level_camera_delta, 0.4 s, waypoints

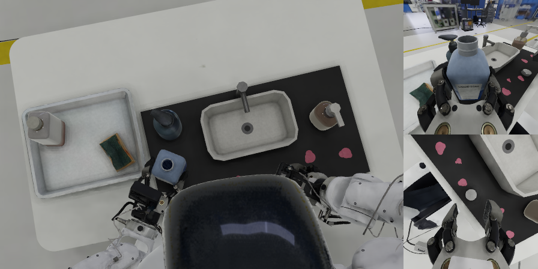R 222 1276 72, -50 84 21, 38 0 92, 63. L -78 1211 106, 39 7 92, 92 0 -39, 73. Camera 1348, 0 99 15, 100 0 0

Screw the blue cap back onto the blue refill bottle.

R479535509500500500486 L522480513500531500460
